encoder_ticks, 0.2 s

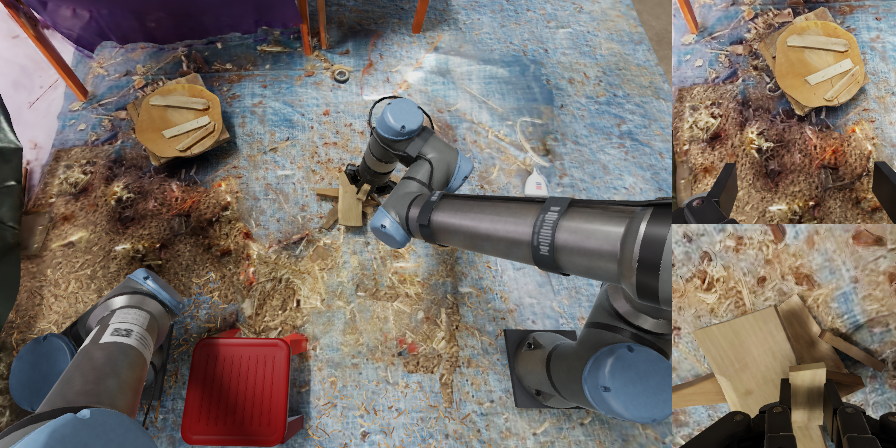R joints -36 -116 -112 -35 94 74, 426 -66 69, 0 13 -99, -35 -93 -13, 23. L joints -44 -54 -111 -85 72 40, 370 542 472, 45 1 -89, 4 -100 1, 88. Camera 73 0 821, 33 1 -95, 2 -100 -1
1642,729,774,1644,3121,2895,23,1547,1431,787,1079,2862,2501,88

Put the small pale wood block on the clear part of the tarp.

1643,750,782,1618,3121,2895,0,1547,1431,787,1079,2862,2501,88
